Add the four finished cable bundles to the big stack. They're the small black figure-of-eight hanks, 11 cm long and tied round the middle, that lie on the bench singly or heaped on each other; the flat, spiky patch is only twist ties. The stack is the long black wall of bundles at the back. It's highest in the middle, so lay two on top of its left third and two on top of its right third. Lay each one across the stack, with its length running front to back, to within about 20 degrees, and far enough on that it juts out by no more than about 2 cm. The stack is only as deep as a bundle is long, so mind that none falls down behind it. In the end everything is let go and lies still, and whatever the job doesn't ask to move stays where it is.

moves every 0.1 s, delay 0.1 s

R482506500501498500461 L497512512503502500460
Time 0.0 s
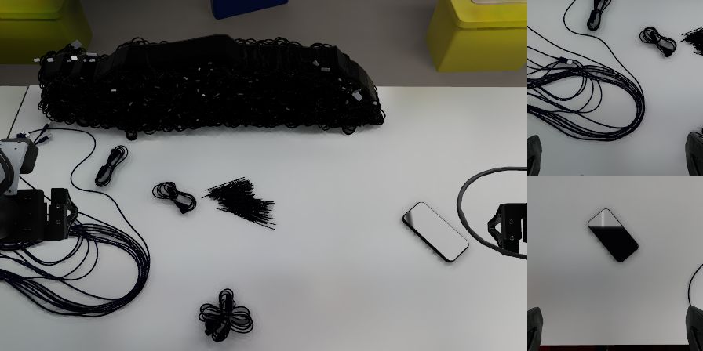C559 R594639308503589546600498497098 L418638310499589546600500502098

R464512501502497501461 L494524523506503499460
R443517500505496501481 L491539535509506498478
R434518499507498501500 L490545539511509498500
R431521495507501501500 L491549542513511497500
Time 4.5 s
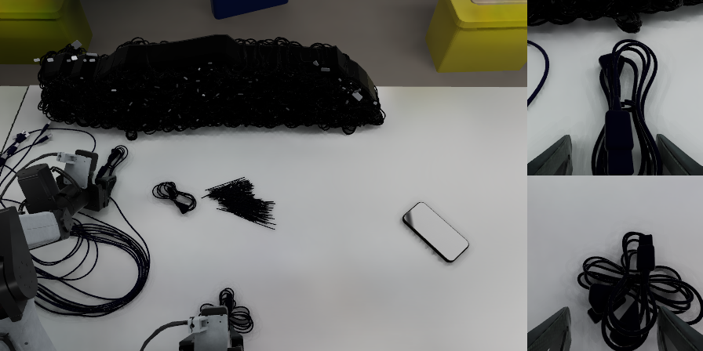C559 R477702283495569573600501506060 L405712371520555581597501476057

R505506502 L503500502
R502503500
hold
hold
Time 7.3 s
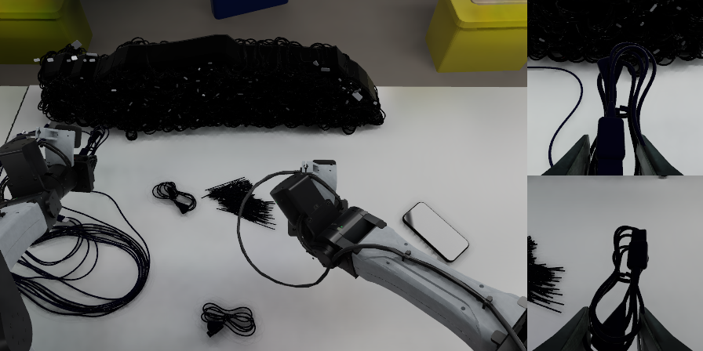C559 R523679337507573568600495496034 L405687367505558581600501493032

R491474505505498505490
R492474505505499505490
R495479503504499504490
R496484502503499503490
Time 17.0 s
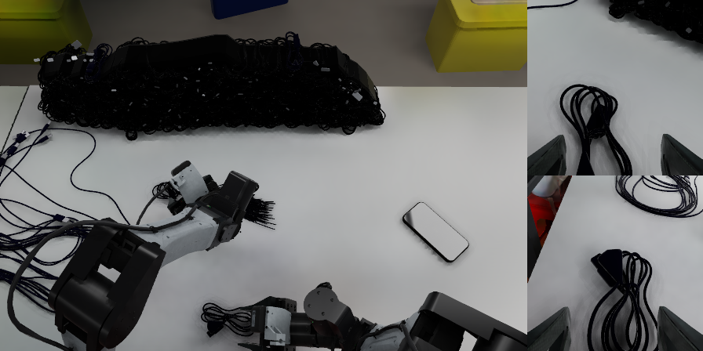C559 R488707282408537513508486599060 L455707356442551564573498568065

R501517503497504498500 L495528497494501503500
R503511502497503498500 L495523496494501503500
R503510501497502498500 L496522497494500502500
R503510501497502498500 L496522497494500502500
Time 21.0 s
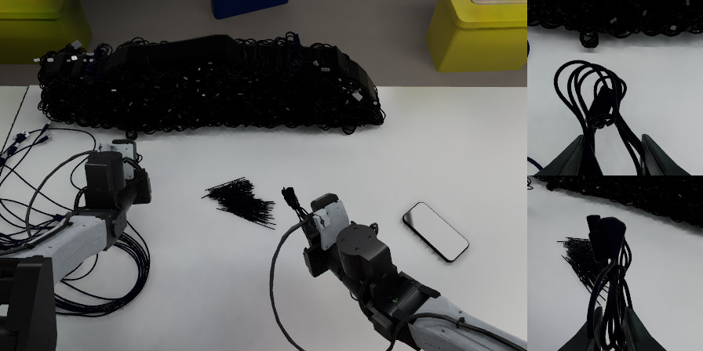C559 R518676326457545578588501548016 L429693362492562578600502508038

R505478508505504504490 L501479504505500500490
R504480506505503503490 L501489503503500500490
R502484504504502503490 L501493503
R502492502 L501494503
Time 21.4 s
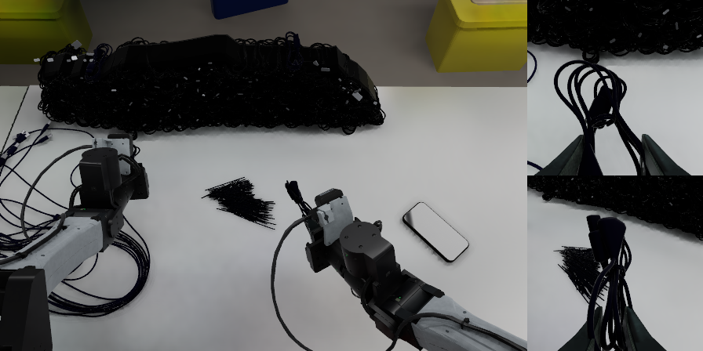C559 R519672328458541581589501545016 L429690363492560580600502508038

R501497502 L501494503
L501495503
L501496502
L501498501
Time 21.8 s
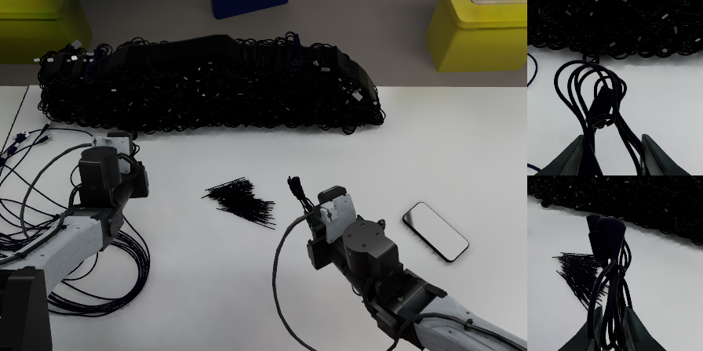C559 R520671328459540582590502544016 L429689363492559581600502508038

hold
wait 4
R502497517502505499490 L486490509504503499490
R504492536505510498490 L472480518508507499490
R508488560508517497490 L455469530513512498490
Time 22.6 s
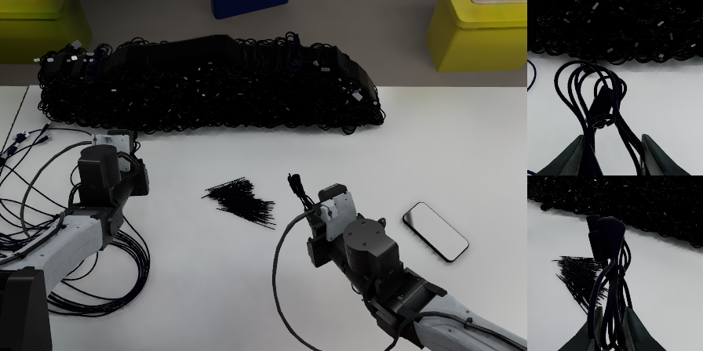C559 R520668333461536585591502542016 L427684366495554584600501506038

R513491573509522495490 L444468535514516498490
R517492579510525493490 L446476541512520498490
R518492580510527492490 L452488544509522498490
R519491580510527492490 L460497552507521498490
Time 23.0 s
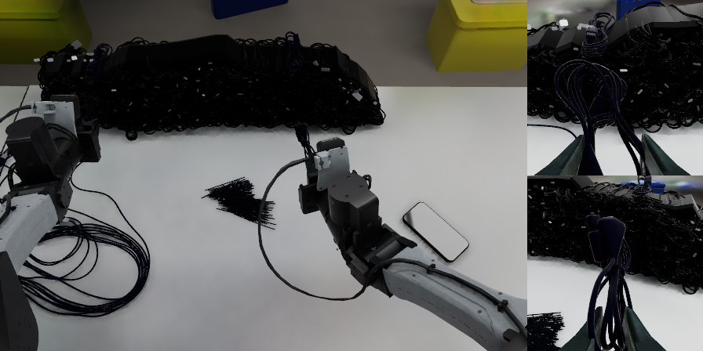C559 R522662359482526595598497519016 L405666382504534594600500495038

R520491580510528492490 L464503558505519497490
R521492579510528492490 L471514562501514497490
R521493578509528493490 L475523563498509497490
R520498573507525493490 L479531555496506498490
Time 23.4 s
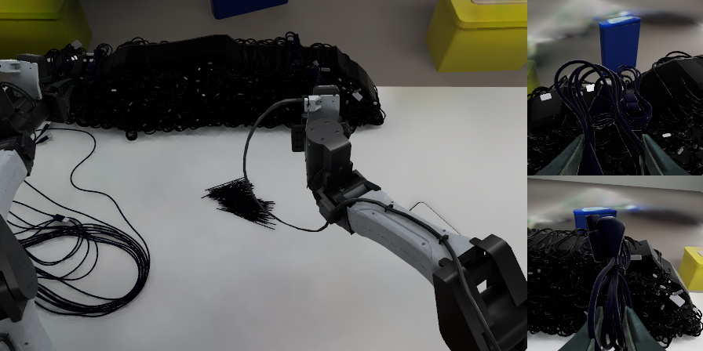C559 R526653388509511599599495491015 L393660404517527595598500482038

R519503569505523493490 L481536548496503498490
R516515558502516493490 L486543532496502498490
R513525549499510494490 L491548520496501498490
R508535532496505494490 L494546509494501498490
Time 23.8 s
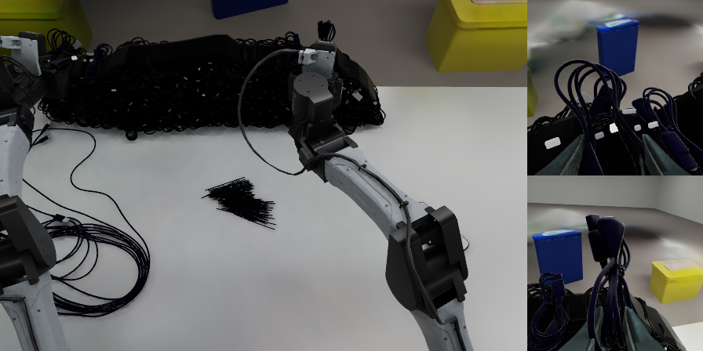C559 R531651410527502596596494473015 L389664417519526595598501480038

R503538521496502495490 L495539503494501498490
R499533510495501496490 L494533501495501498490
R497526505495500496490 L495531500495501498490
R497521502496500497490 L495530500495501498490
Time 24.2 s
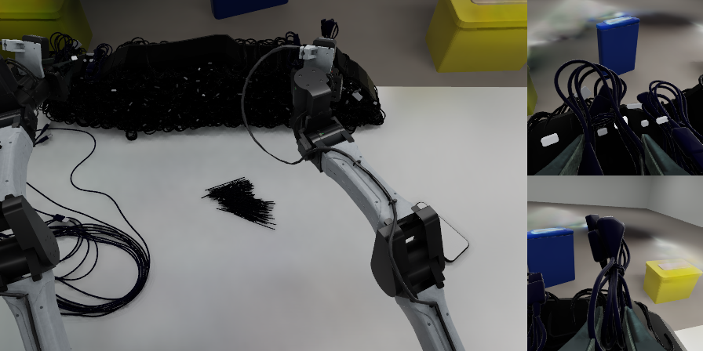C559 R532656415529503596595492471015 L389666417519526595598500480038

R497519502497500497490 L496531501495501498490
R497519502496500497490 L497529501495501498490
R497519502496500497490 L497522500496500498490
R498518502497500497490 L497510499
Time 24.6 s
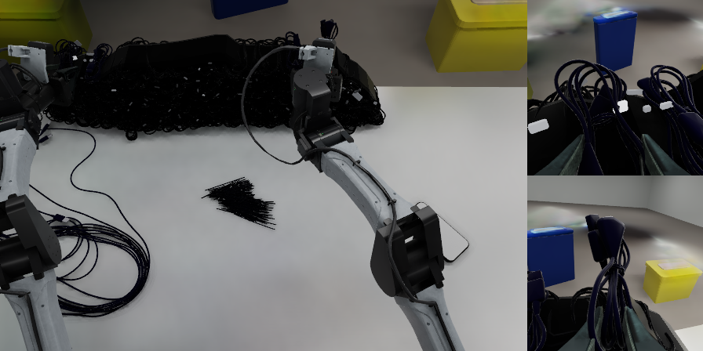C559 R532657415529503596595491471015 L389673418521530593598498479038

R498515501497500497490 L496501499
R498509500 L497501499
R499504499 L497501499
R499503499 L497501499
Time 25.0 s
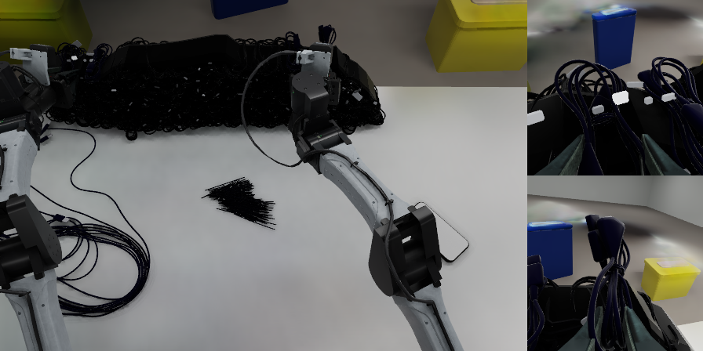C559 R532660415529504596595489471015 L389673418521530593598498479038

R499503499 L497501499
R499503499 L498501499
R500503500
R500503500
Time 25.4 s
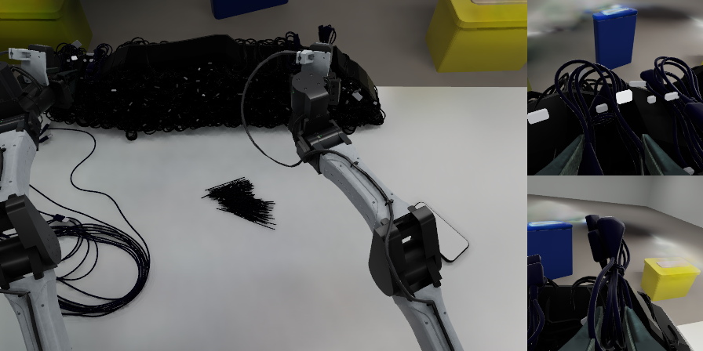C559 R532660415529504596595489471015 L389673418521530593598498479038

R500503500
R500503500
R500503500
R500503500
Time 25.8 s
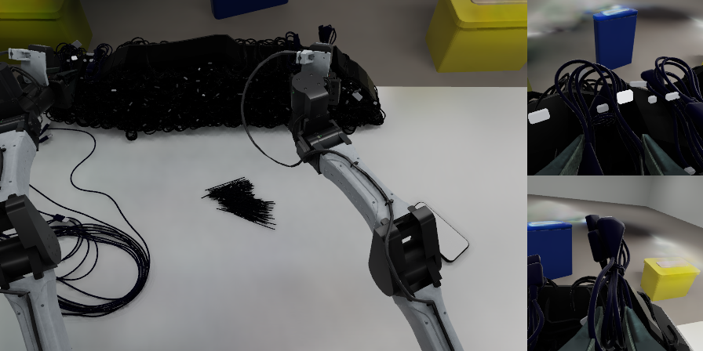C559 R532660415529504595595489471015 L388673418521529593598498479038

R500503500
R500503500499500500540 L500501499499500500525
R500503500499500500540 L500501499499500500525
R500502500500500500540 L500500499499500500521
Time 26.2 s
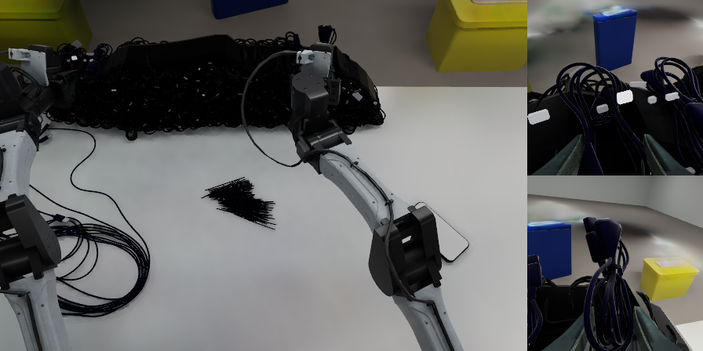C559 R533660415531504595595489470057 L388673418521529593598498479060

R499502500500499500517
R494490489499498500510 L498488488
R490479478 L495475476
R489473458498499500500 L493469457
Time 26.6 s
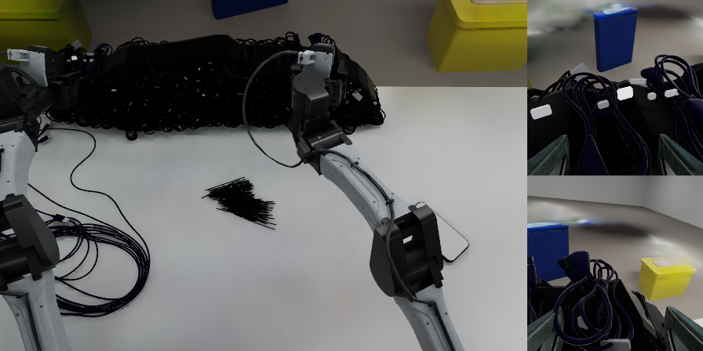C559 R533661412531507595595487470070 L388674412520533592598496480061

R483465442499499502500 L490463443
R496461435494501510500 L507462438502502503500
R513456435490503519500 L525460441502503506500
R528450449492506525500 L537462454503505508500
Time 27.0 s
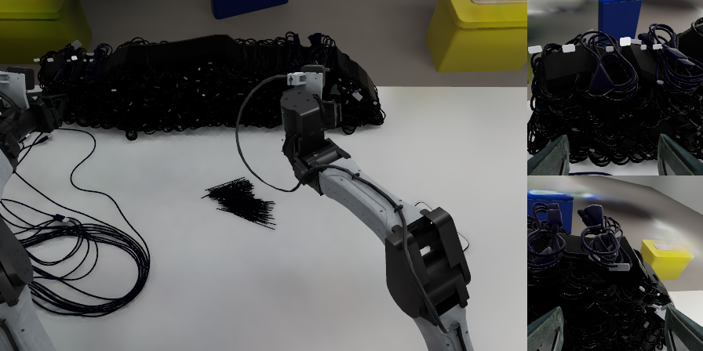C559 R530663391529528591595479476070 L387671391518540590598492483061

R532448464497508528500 L541466467503505508500
R521458482503506523500 L530474485504504507500
R512471493505504517500 L518481497504503506500
R505479497505501511500 L508485502504502504500
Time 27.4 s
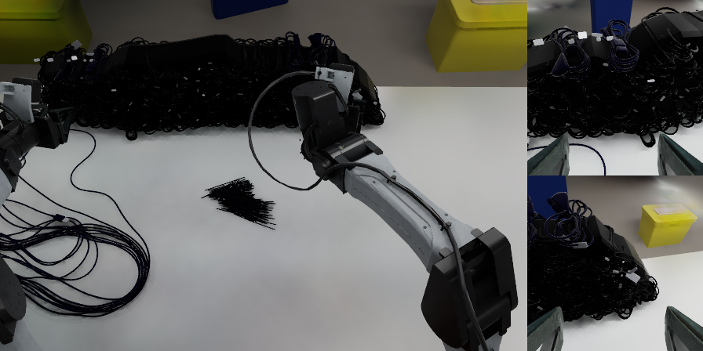C559 R536656385530537588595493470070 L395667384520541589598496480061

R503479497505501507500 L505485503504502504500
R504478497505501506500 L506485503504502503500
R505476498505501505500 L506484503504502503500
R505477498505501504500 L506485503504502503500
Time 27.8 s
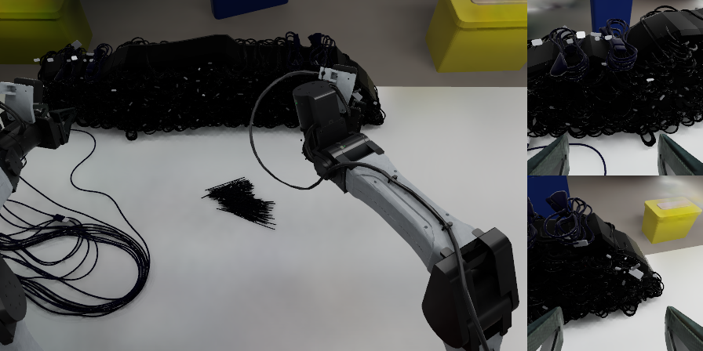C559 R536656385529537588595498470070 L395667384520541589598497480061

R505479498504500503500 L505485503504501503500
R503487499503500502500 L503486502504501502500
R501496500 L501488502503500501500
R499504501 L499492501
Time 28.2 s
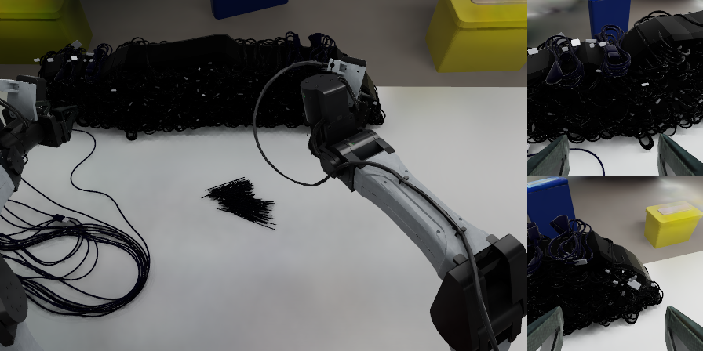C559 R537650385528534590595501470070 L396664384520539590598499479061

R499506500 L499495501
R499504501 L499496502
R499504501 L499496501
R499503501 L499497501
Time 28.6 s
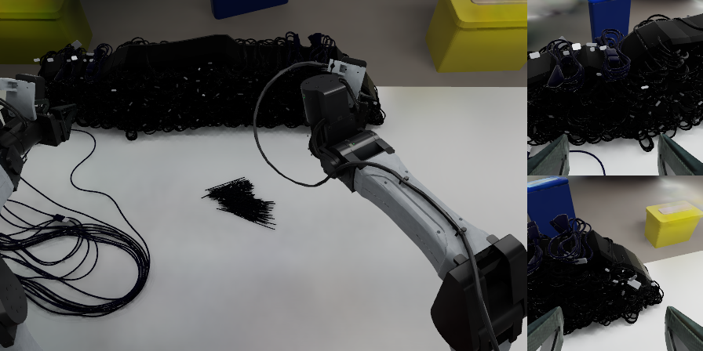C559 R537650385528535590595501470070 L396663385520539590598499479061

R499503501
R500503501
R500503501
R500503501
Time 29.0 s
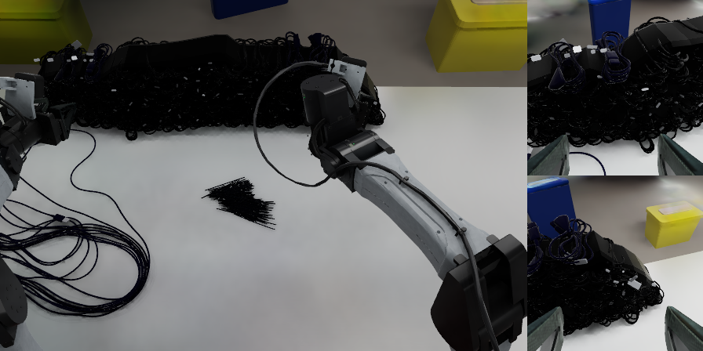C559 R537650385528535590595501470070 L396663385520538590598500479061

R500503500
R500503500
R500503500
R500503500
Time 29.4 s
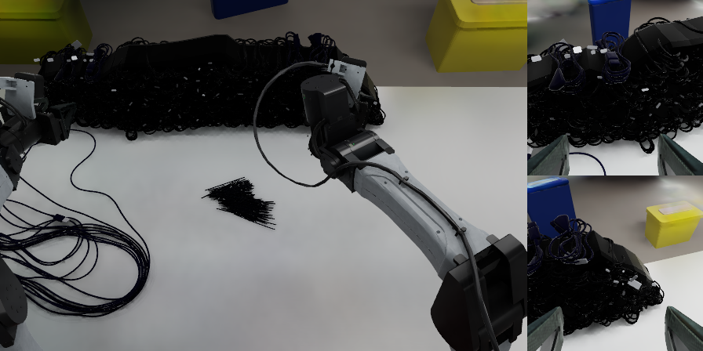C559 R537650385528535590595501470070 L396663385520538590598500479061

R500502500
R500502500
hold
hold
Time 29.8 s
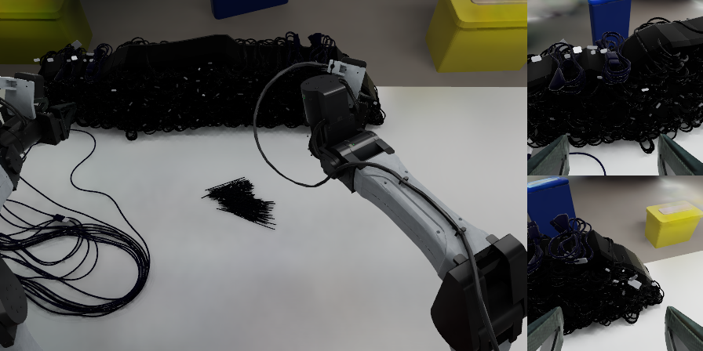C559 R537651385528535590595501470070 L396663385520538590598500479061

done
